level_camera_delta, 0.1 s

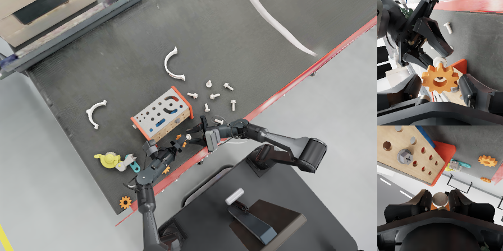R 13 863 160, -94 33 -9, 23 43 -87, 25. L -35 834 129, 53 47 71, -43 86 -25, 53. Camera 1021, 1 97 23, 100 -1 0

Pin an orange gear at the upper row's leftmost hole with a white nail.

R500500500500500500475 L507506505499501500459
